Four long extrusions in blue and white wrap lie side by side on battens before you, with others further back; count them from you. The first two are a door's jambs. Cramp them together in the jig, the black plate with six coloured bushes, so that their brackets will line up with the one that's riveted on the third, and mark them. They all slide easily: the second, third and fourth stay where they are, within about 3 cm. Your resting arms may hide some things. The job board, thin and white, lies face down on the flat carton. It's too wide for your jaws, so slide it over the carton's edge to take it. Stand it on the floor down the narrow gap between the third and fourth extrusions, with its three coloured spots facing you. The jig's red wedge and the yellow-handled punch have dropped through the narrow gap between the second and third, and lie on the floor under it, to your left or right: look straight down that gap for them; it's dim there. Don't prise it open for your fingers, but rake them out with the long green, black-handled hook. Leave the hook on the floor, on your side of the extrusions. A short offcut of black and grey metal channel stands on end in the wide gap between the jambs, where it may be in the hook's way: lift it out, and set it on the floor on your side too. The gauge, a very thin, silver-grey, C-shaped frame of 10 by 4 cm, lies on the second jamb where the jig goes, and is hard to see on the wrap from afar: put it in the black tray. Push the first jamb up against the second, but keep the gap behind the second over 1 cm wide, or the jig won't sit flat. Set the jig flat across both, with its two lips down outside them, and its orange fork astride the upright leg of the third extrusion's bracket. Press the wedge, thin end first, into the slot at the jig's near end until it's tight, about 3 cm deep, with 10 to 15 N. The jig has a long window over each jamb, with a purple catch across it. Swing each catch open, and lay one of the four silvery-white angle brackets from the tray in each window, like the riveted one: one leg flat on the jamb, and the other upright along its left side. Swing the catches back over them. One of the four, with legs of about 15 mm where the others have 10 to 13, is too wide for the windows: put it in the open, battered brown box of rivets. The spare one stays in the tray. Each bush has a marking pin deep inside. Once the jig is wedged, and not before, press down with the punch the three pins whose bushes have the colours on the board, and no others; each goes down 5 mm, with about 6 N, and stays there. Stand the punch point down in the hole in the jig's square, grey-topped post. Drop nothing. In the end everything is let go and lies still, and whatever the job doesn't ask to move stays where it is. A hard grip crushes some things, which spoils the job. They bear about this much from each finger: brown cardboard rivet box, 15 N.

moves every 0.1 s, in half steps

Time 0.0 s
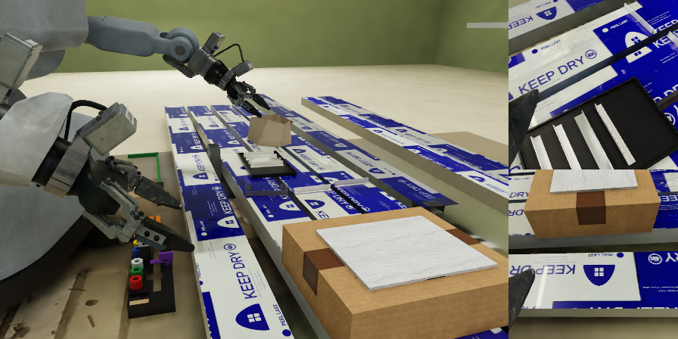C520 R484554347578558523529498404102e346467321 L509558513579558480475500403101e361497517

R527502508491490503493
R552504518483478506493
R572498521479474503487
R567502522481474503491
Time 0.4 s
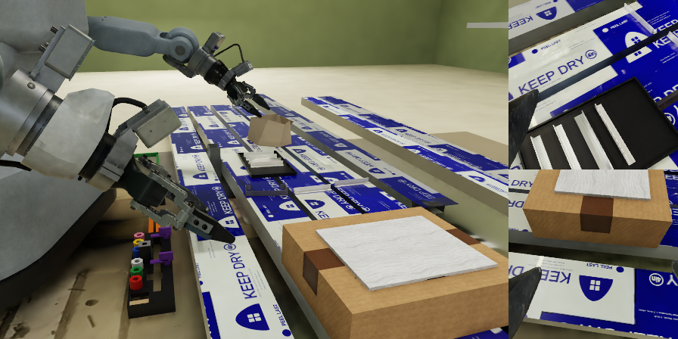C520 R494555350573563527543489410092e357470313 L509558513579558480475500403101e361497517

R565506522481474505487
R568506520479474505491
R567504522479472505486
R567504522481472505490
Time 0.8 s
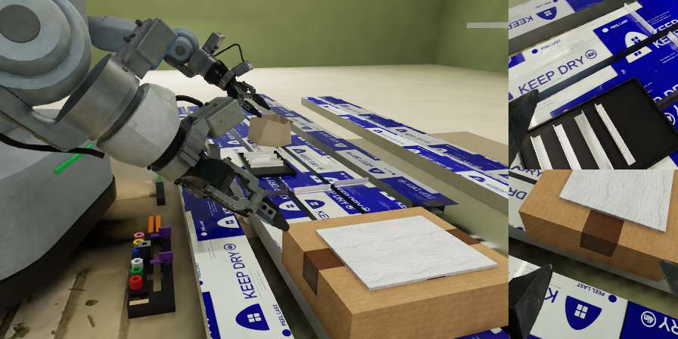C520 R507556355565570531560479423077e376474305 L509558513579558480475500403101e361497517

R568504518481474505486
R568504518479476505491
R568504518479474505487
R568504520479474505491
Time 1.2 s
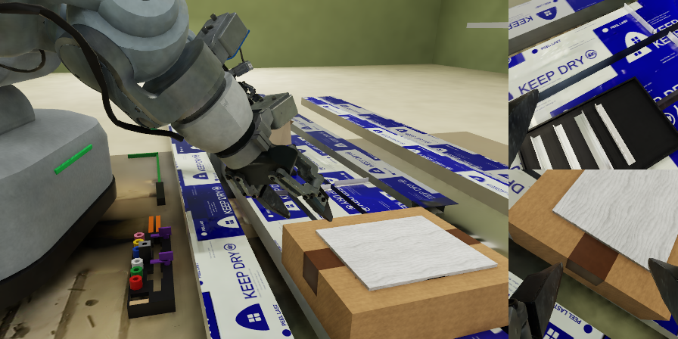C520 R520557360556577531574471439063e395477302 L509558513579558480475500403101e361497517

R569504514479476505487
R570504519481476505491e604510508
R570506519481474505487e603508514
R570506519479474507490
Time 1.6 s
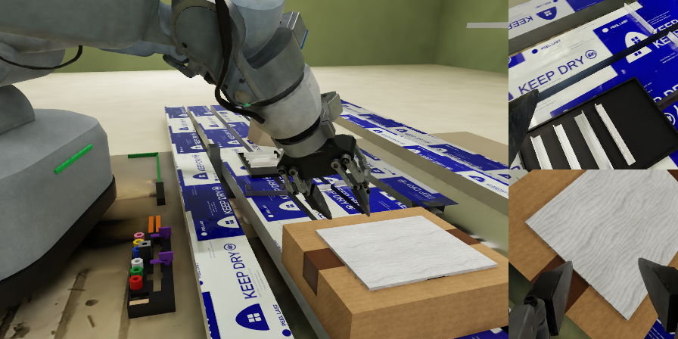C520 R533559364547583529585467459048e415479304 L509558513579558480475500403101e361497517

R568506520481476507486
R570502519481476505490
R570504517479474505487
R570504519479474505491
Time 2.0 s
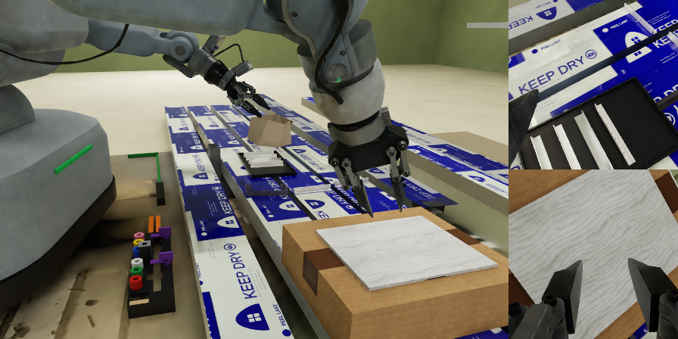C520 R546560369538589525592466480034e435480311 L509558513579558480475500403101e361497517

R568506518481476505487
R568506516481476505490
R569506514479476507486
R569506514479476507491
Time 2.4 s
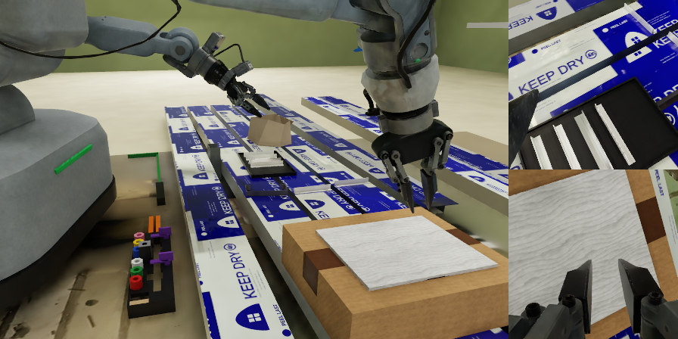C520 R559561373531593518595468503019e453477321 L509558513579558480475500403101e361497517

R563504514481478505488
R552506506483482504492
R540506504487486504495
R522504499493494503500
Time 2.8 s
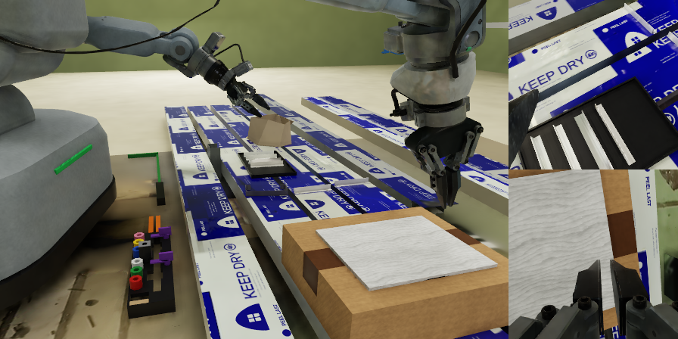C520 R568561376527596513594471517008e466474332 L509558513579558480475500403101e361497517

R520502499493494503492
R518504501491492503493
R521502507494492501500
R516504502496494501500
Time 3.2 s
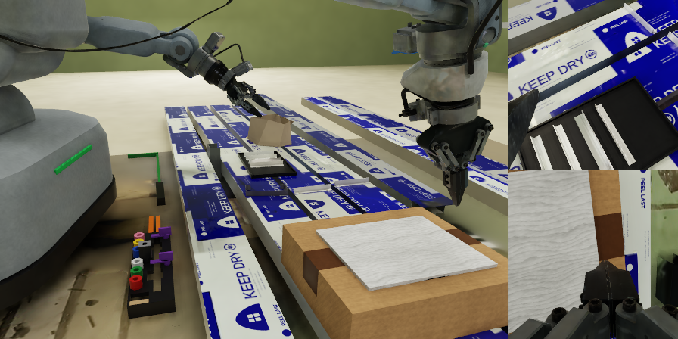C520 R572562377525596510593473524000e470472337 L509558513579558480475500403101e361497517

R514504498496496501500
R514502502494496501500
R512502502494494501500
R512502504495494503500
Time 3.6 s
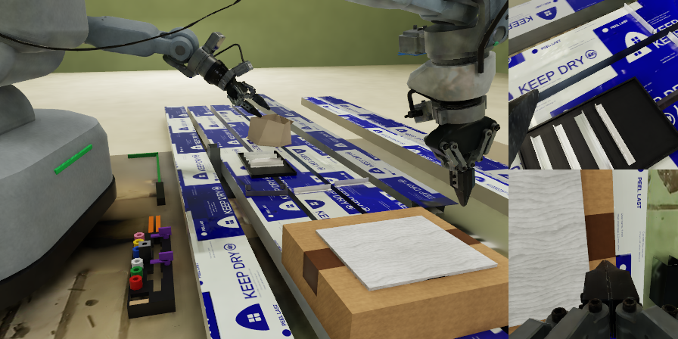C520 R575562378524597508593475528000e473471341 L509558513579558480475500403101e361497517

R508502499
R505500497
R499502496
hold
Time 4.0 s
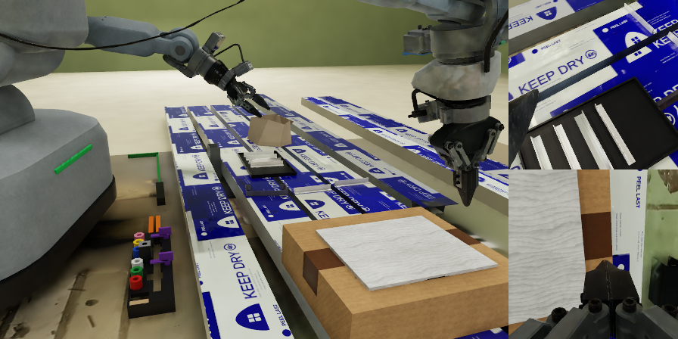C520 R576562377523597507593476529000e474470343 L509558513579558480475500403101e361497517

hold
R498506498
R500512500
R500514500
R500514502
R502514500
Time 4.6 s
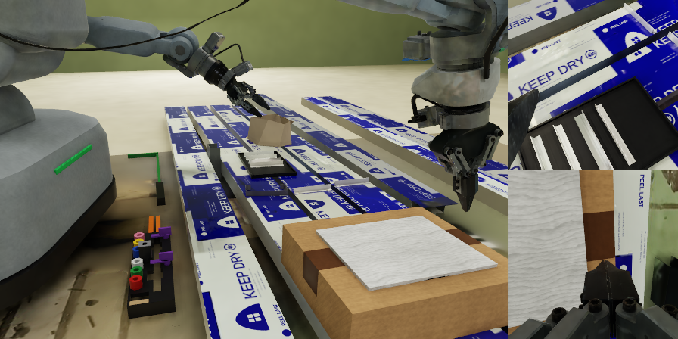C520 R576564377523597507593476529000e474470344 L509558513579558480475500403101e361497517

R502514502
R500516502
R500516502
R500514502
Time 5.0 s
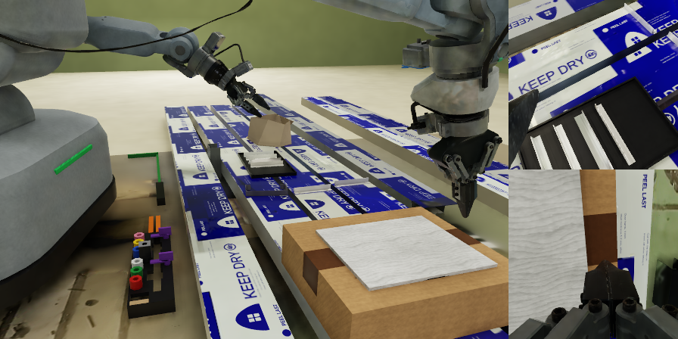C520 R576567377523597507593476529000e475471346 L509558513579558480475500403101e361497517

R500514502
R500514500
R500514500
R500514502
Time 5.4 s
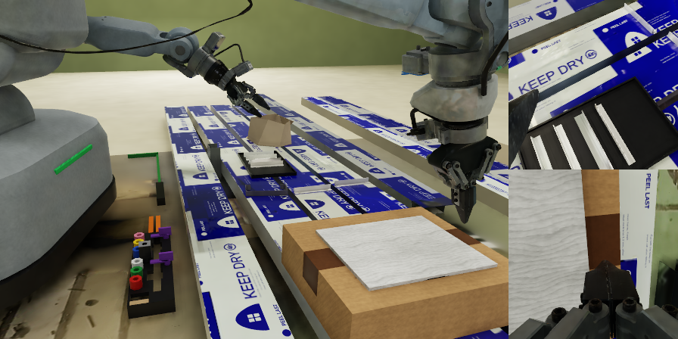C520 R576569377523597507593476529000e475471347 L509558513579558480475500403101e361497517

R502516502
R500514502
R500514500
R500516502
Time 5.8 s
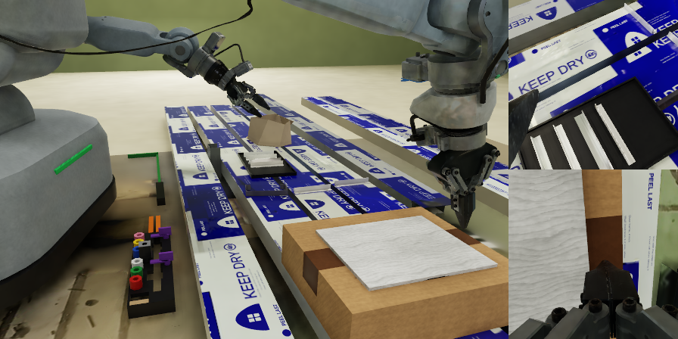C520 R576571378523597507593476529000e475472348 L509558513579558480475500403101e361497517

R500514502
R500514502
R502514500
R500514502
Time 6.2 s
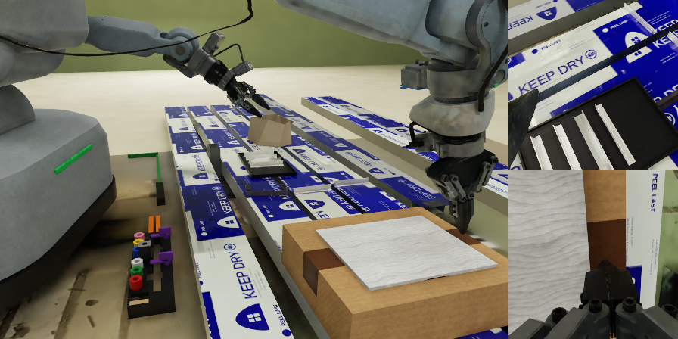C520 R576574378523597507593476529000e476472350 L509558513579558480475500403101e361497517

R500512500
R500510500
R500510502
R500510502
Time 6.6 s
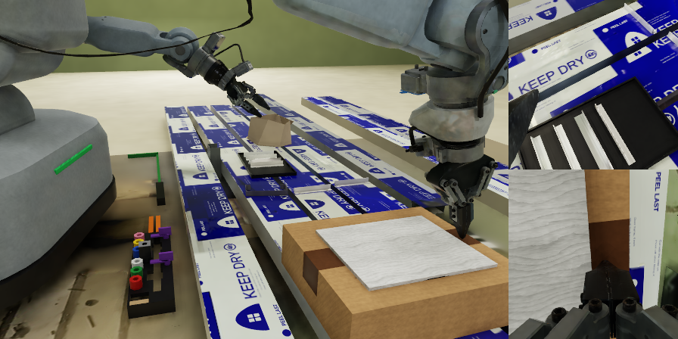C520 R576575378523597507593476529000e476473351 L509558513579558480475500403101e361497517

R500512502
R500512500
R500500500
R500500500
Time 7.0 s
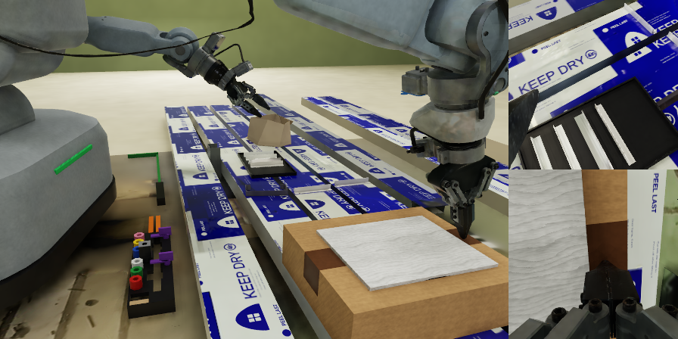C520 R577576378523597507593476529000e476473352 L509558513579558480475500403101e361497517

hold
hold
hold
hold
R496500499
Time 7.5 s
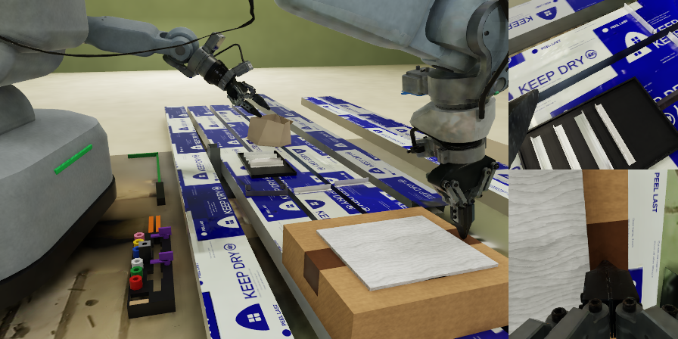C520 R577576378523597507593476529000e476473352 L509558513579558480475500403101e361497517

R490500498
R486500498
R486498498500498498500
R473500494
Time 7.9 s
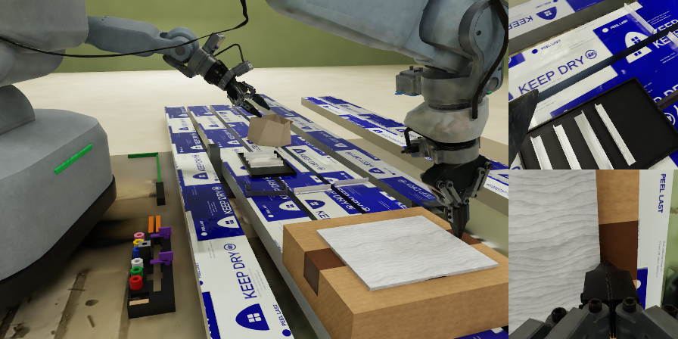C520 R574575377524597507592475529000e474474348 L509558513579558480475500403101e361497517

R459500490
R449502488
R448500494
R447500492
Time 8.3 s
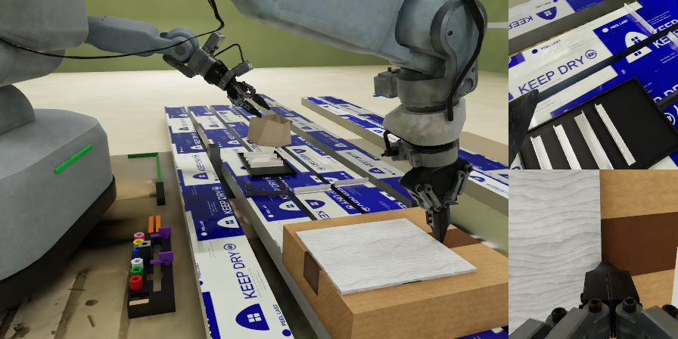C520 R566576374524597507592475529000e467476337 L509558513579558480475500403101e361497517

R449500492
R449500492
R447500492
R458464494503500496514
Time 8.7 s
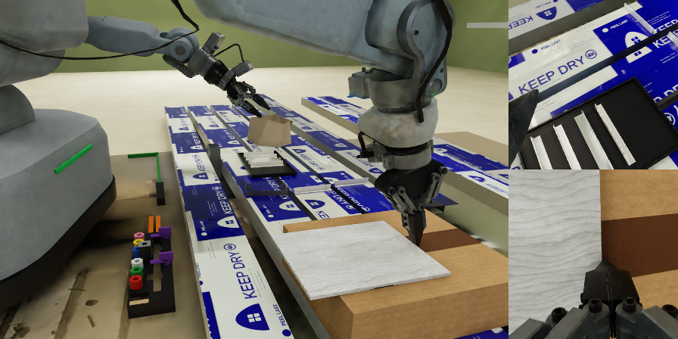C520 R556575371524597507592475529001e458477327 L509558513579558480475500403101e361497517

R470428495505500491506
R468438497510500477507
R448470494511498469500
R423500490510498471508
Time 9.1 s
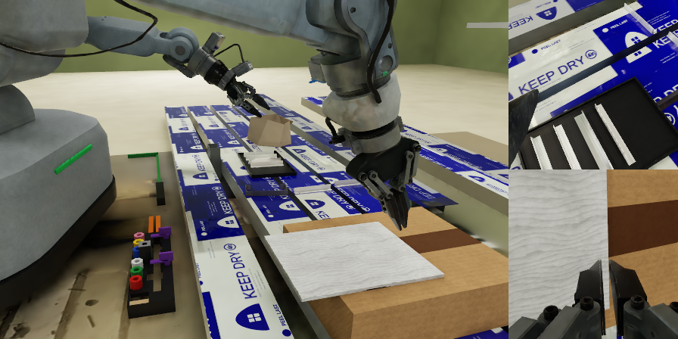C520 R548566368540591512587458527008e444475312 L509558513579558480475500403101e361497517

R428494493511498469508
R432492492511498469511
R431494489511498469508
R431496488511500469511
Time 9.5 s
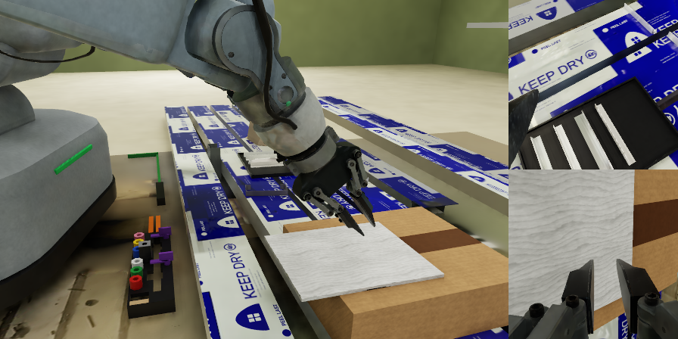C520 R536565365560578518574437524019e423471301 L509558513579558480475500403101e361497517

R427498487510500471508
R427498487510500471511
R430496481508500471507
R430500481508500471510
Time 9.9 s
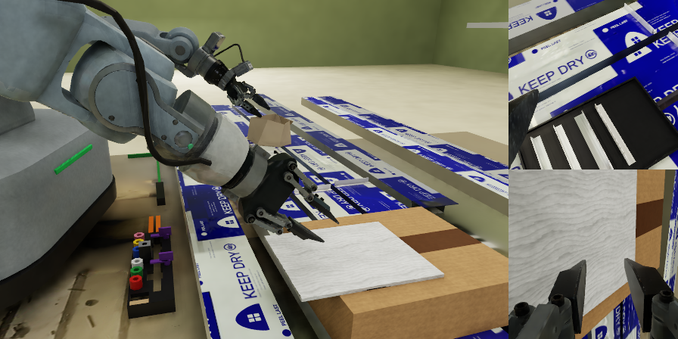C520 R525563363574563523560423520030e410465295 L509558513579558480475500403101e361497517

R432500480509500469507e442488493
R430508479509500469510e445502500
R431514473511502469507
R458514484507502483505
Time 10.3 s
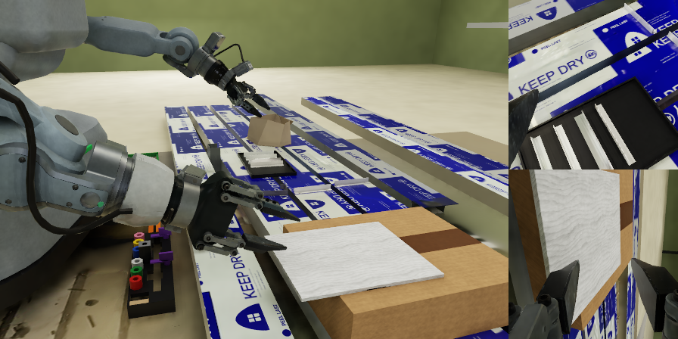C520 R511563359587541527539409513041e399466295 L509558513579558480475500403101e361497517

R466524485504500486505
R474516488505500479500
R462532482505502483500
R477522488502502490500
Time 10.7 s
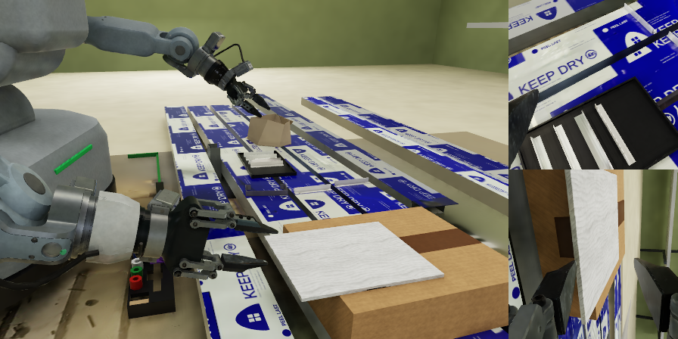C520 R505566357592529528527404509044e396471299 L509558513579558480475500403101e361497517

R489518490501500492500
R493514495502500490500
R491520493501502492500
R491518495503500492500
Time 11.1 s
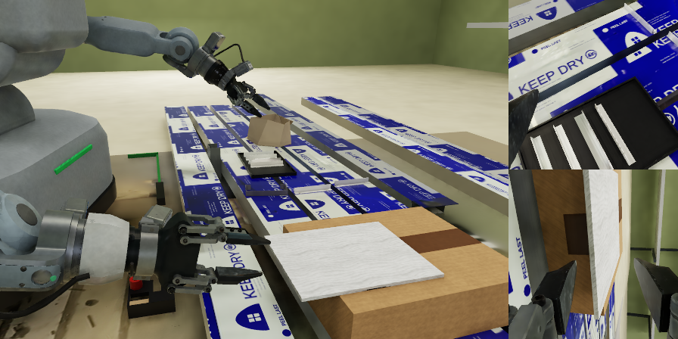C520 R504569357593523528522403508044e395476301 L509558513579558480475500403101e361497517

R493516495503500494500
R493516493501500494500
R494510497501500492500
R495512495501500494500
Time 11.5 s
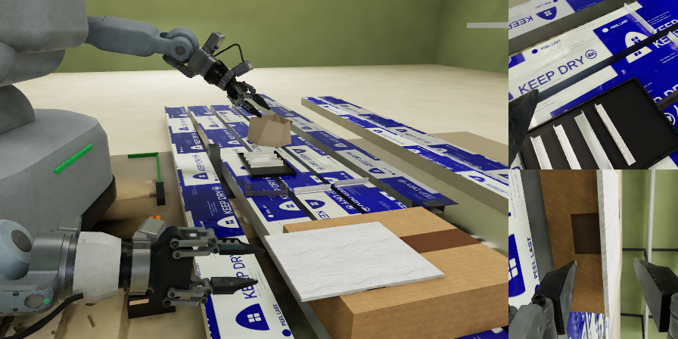C520 R502572356594518529517402506044e394480304 L509558513579558480475500403101e361497517

R499508496
R501502496
hold
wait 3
R525496510500504500496
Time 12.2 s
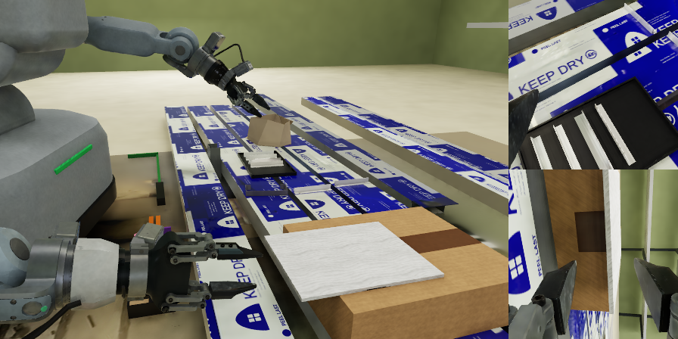C520 R502573356594517529516401506044e394481305 L509558513579558480475500403101e361497517

R546494519
R557490523502504498500
R554494514
R543502509
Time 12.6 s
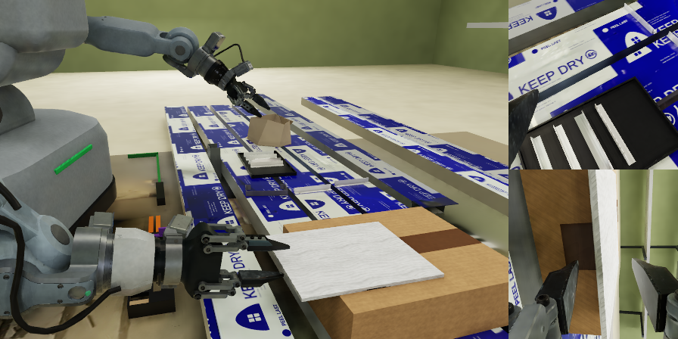C520 R512572360595517527516401505041e397485307 L509558513579558480475500403101e361497517

R538504506
R522504501498502500460
R508502499498502500460
R501502496500502500471
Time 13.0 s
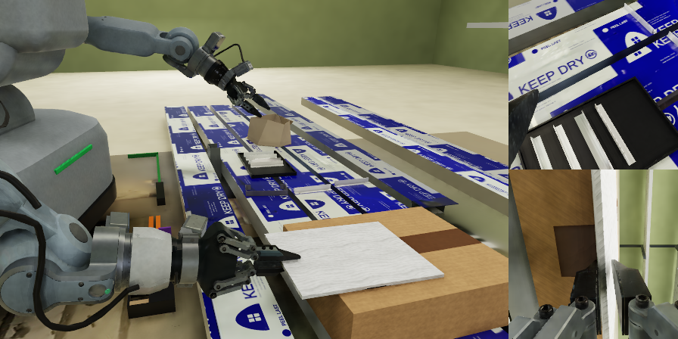C520 R515572361595516527515401506009e399487309 L509558513579558480475500403101e361497517

R500502498500500500490
R500504498500500502493
R499504496500500502493
R498504498500502502493
R498460498
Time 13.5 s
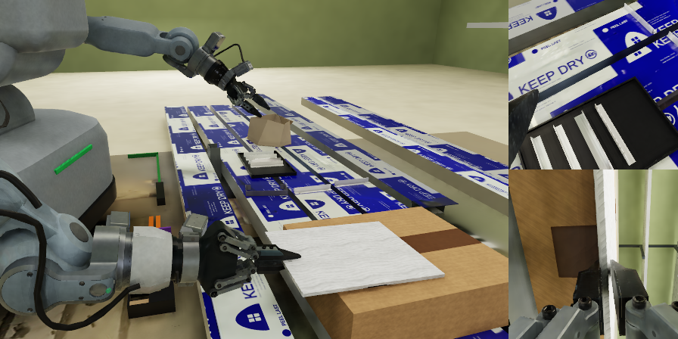C520 R515571361595517526516401506008e398486308 L509558513579558480475500403101e361497517

R498414498
R500428500
R501468508
R501492506
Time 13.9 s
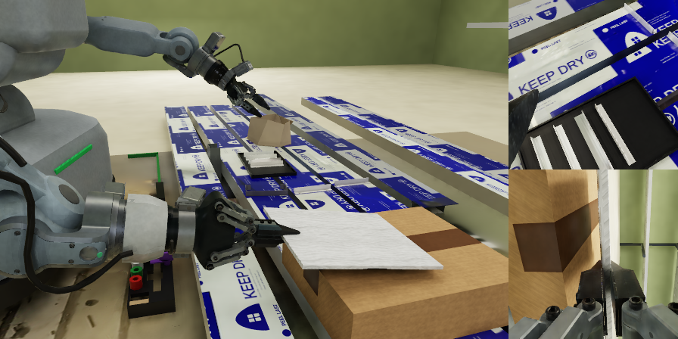C520 R515562360595518526517402506005e397479303 L509558513579558480475500403101e361497517

R504492503
R504492503
R504492503
R502494500
R502496500
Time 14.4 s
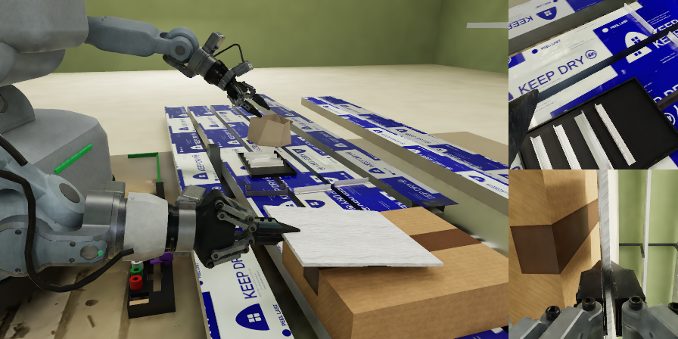C520 R515562361595517526516402506005e397478303 L509558513579558480475500403101e361497517

hold
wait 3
R511482518497500510496
R523466536495498519496
R531444551497498522496
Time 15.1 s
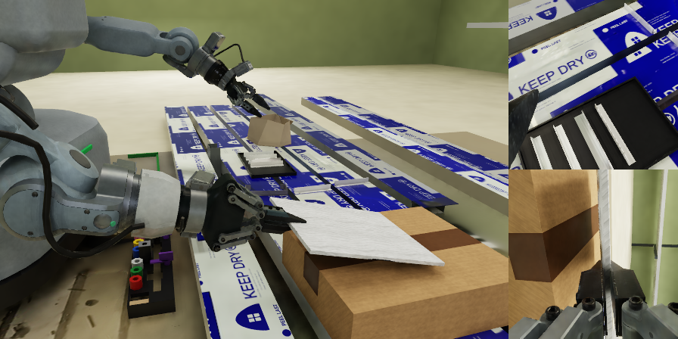C520 R518559364593527525526404509005e399475300 L509558513579558480475500403101e361497517

R530444553496498524496
R528444557496498524496
R530444555495498521496
R530446555495498521496
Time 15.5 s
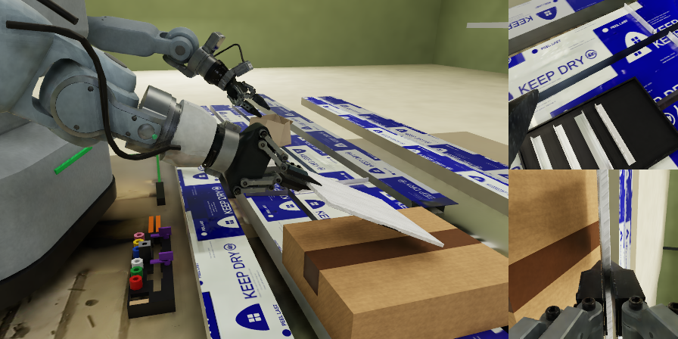C520 R523551372587543523541410513005e404469297 L509558513579558480475500403101e361497517

R528448553494498523496
R530450553494500523496e535518511
R530450555494500523496e539532520
R534452558496498524496
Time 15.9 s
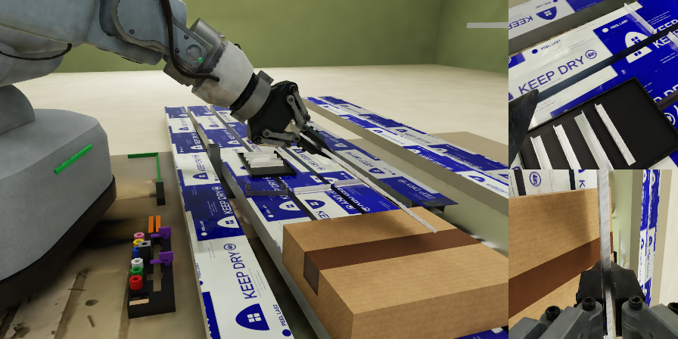C520 R529543383576562520559421518005e414473300 L509558513579558480475500403101e361497517

R538452556494498523496
R538458554494500523496
R533464560494500525496e589542556
R536470554492500525496e593540567
